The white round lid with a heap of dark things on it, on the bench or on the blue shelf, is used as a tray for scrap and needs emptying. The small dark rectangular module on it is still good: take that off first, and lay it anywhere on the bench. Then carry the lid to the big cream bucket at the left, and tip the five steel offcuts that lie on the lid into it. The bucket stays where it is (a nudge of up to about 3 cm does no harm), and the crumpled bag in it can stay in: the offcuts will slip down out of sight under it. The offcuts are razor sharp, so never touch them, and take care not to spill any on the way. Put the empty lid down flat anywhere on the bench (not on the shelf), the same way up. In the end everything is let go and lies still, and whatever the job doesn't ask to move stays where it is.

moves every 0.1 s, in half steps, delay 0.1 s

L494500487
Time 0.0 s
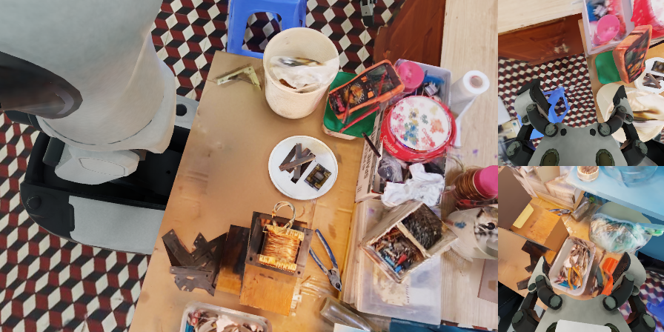C575 R494661196580557518522499403121e386599235 L576655384551583477457501410121e466612409

L487498473501502502500
L469500439504508505500
L457498415504510505500
L449498397502512506492
L446498396504512507492
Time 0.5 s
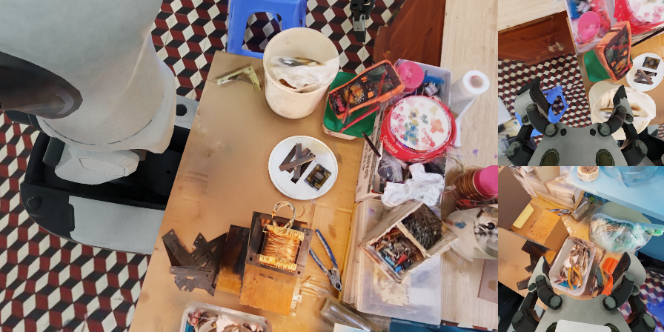C575 R494661196580557518522499403121e386599235 L568655369547585477453502412118e465614406

L447500391504512507491e504506486
L448500389503512508495e509504489
L449506392504514507493
L451510392504512505495
L451518392504512507494
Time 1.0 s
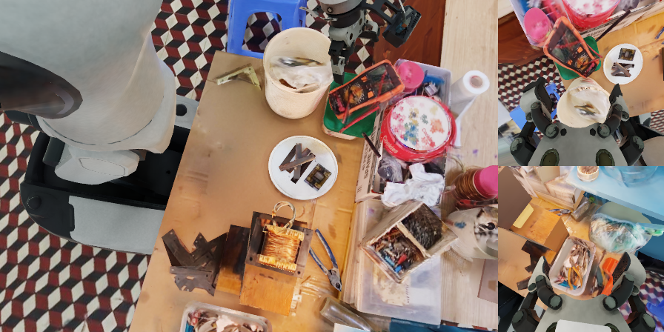C575 R494661196580557518522499403121e386599235 L556657345539589477445502416107e466616400

L451522390504514507500e522508463
L454530393503512508493e524506465
L456536399504512507495
L463548401504512505493
L468558403502510506495
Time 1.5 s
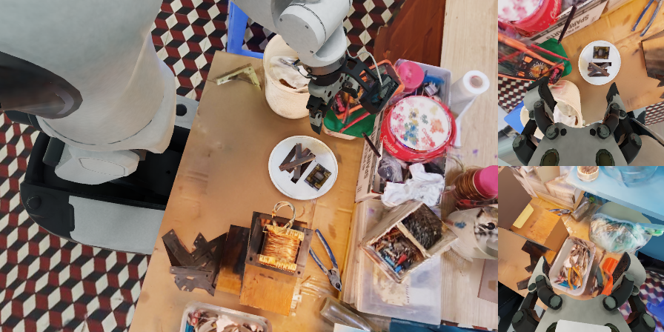C575 R494661196580557518522499403121e386599235 L544664318531592477437502422098e469618389

L480576416501506504493
L492586425501504502495
L503592444500500500493
L511592456499498498495
L511570475
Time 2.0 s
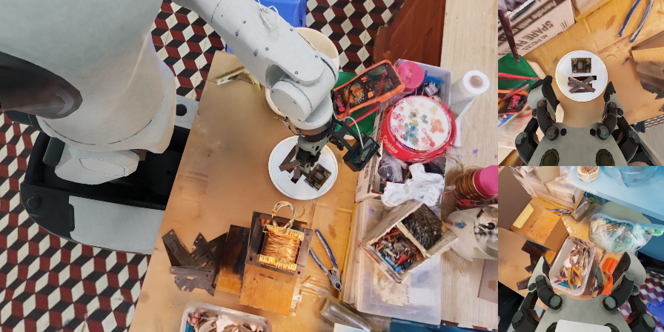C575 R494661196580557518522499403121e386599235 L542685299530592475435501424087e471619375

L508546487500498500500
L508518493
L502506499
hold
hold
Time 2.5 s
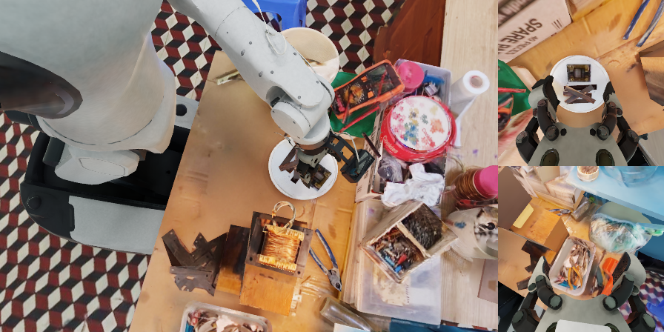C575 R494661196580557518522499403121e386599235 L543693297530592475435501424086e473618370

L506510500
L508520499
L508536497500502500500
L509548495
L506546500501502502495
L504536501501502502495
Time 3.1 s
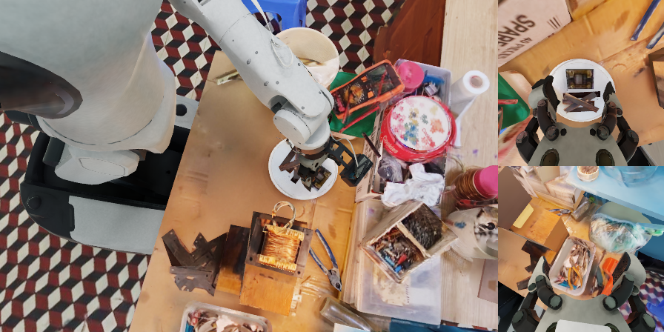C575 R494661196580557518522499403121e386599235 L545702296530592475435501424084e476617368

L504526499
L499522498
L500512500500500500490
L500506500500500500490
L501500497500500500460
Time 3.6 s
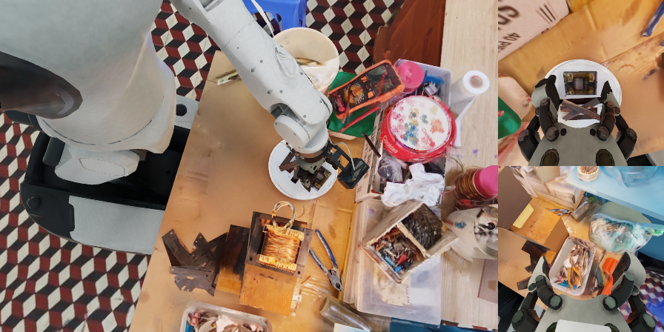C575 R494661196580557518522499403121e386599235 L546707296530592475434501425075e477616366

L500500500500500500460
L502500499500500500460
L500500500500500500460
L500498500500500500460
hold
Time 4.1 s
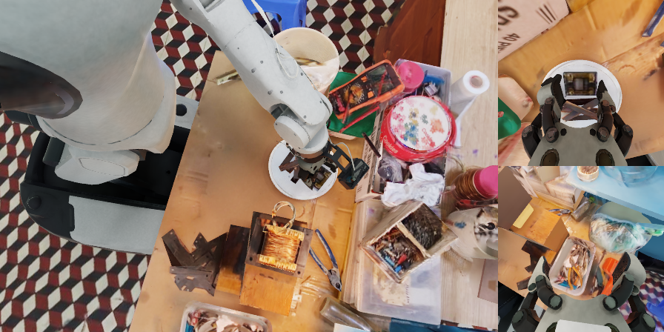C575 R494661196580557518522499403121e386599235 L546707296530592475434501425061e477616366

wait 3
L500486500
L500472500
L487456500500506500490
L472446503500510500490
L438462504499520498490
L411482506499528498490
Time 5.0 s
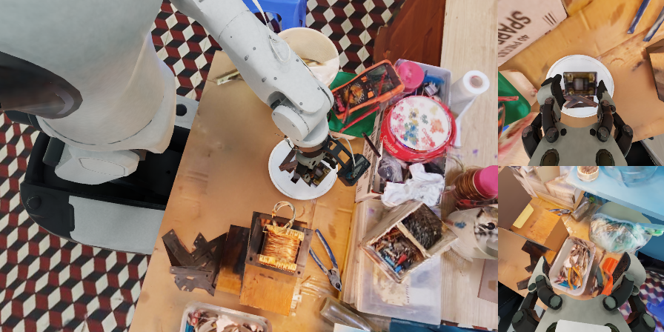C575 R494661196580557518522499403121e386599235 L542697296529592473430501428061e473618372

L390496511503534501490
L386496511503534501490
L385496509503536501490
L383498509503536501490
L387498497503542501490
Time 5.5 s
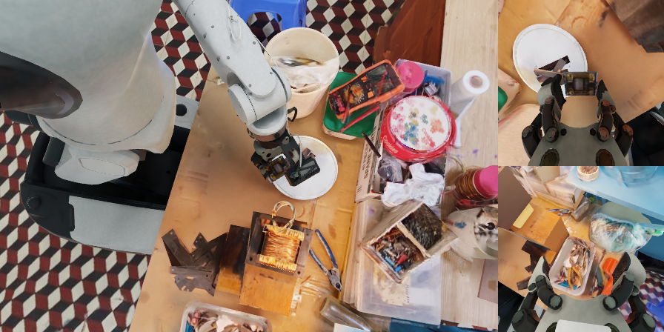C575 R494661196580557518522499403121e386599235 L514695299519593468412502452061e463620385

L388500487503548501490
L404502471500550500490
L413506459503552501490
L432508447502552499490
L444508439502552499490
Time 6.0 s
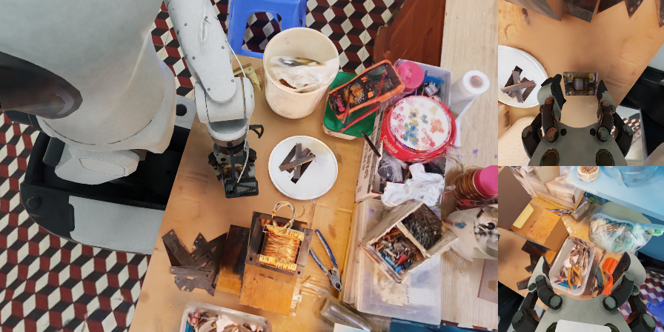C575 R494661196580557518522499403121e386599235 L487696291501593464400501499061e462619387

L456524445502546499490
L467538452502538499490
L483552474502522499490
L494556489502508499490
L501546502
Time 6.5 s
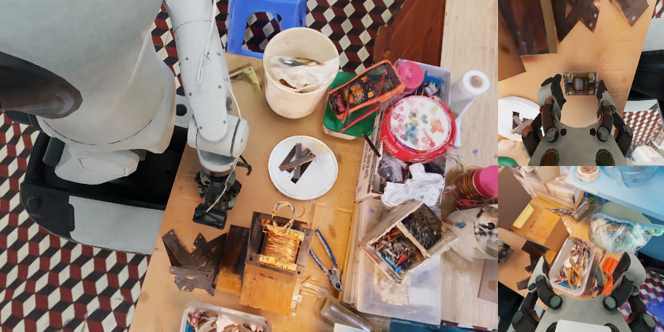C575 R494661196580557518522499403121e386599235 L479706282491594466404501526061e468619376

L500530500
L501514497
L500506500
L502502499499500498514
L502502499499500498513
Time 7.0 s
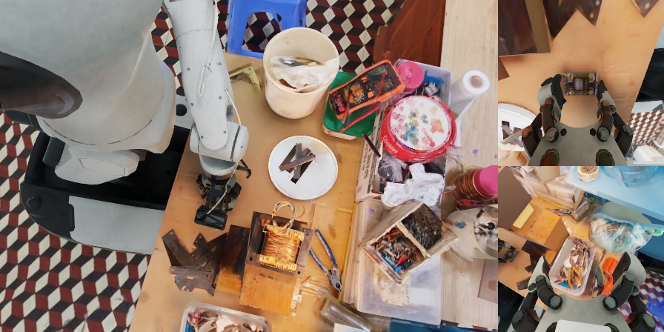C575 R494661196580557518522499403121e386599235 L479710282491594467404501527061e469619374

L500502500500500500510
hold
hold
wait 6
L501484497
L500468500
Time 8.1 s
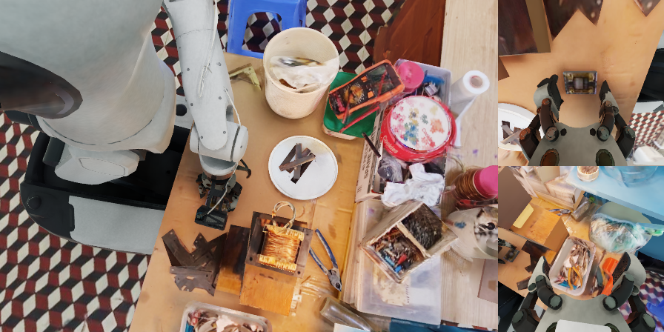C575 R494661196580557518522499403121e386599235 L479710282492594467404501526072e469619374

L511446507499500498500
L517436520499498496500
L546450537499494490483
L565470556501492483483
L589484565502488480476
